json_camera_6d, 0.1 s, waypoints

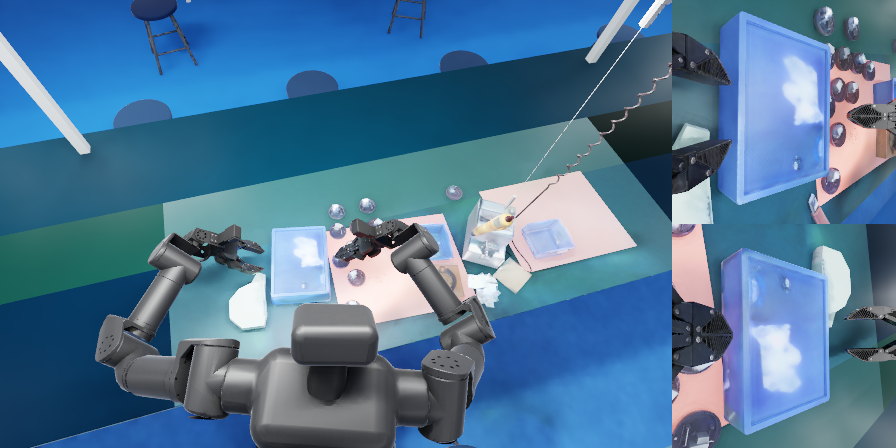R 11 105 1301, -72 37 59, -4 -87 49, 0. L -252 123 1290, 70 30 65, 9 86 -50, 61. Camera 1272, 2 -50 -87
{"right": {"position": [0.011, 0.105, 1.301], "rotation": [-0.694, -0.330, -0.640, -0.044, -0.868, 0.495], "gripper": 0.000}, "left": {"position": [-0.252, 0.123, 1.290], "rotation": [0.713, -0.406, -0.572, 0.092, 0.863, -0.497], "gripper": 0.061}}

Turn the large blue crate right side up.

{"right": {"position": [0.003, 0.102, 1.306], "rotation": [-0.695, -0.321, -0.643, -0.056, -0.868, 0.493], "gripper": 0.000}, "left": {"position": [-0.249, 0.120, 1.296], "rotation": [0.714, -0.400, -0.575, 0.084, 0.864, -0.497], "gripper": 0.060}}
